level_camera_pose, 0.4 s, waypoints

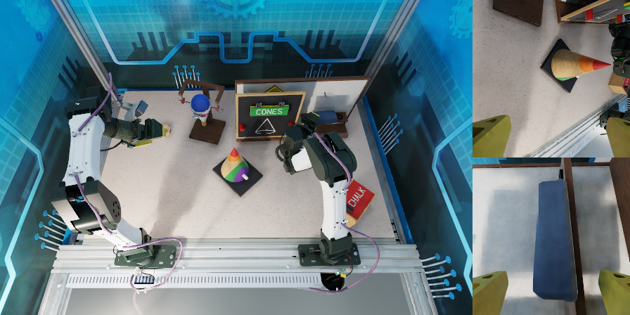R 297 848 643, 65 4 76, -2 100 -4, 71. L -262 696 473, 65 72 25, 76 -64 -12, 75. Camera 961, -1 87 50, 100 1 0
R574712411565504576498600496071 L434674368565572525576436488075

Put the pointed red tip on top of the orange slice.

R575711405565503576497600499075
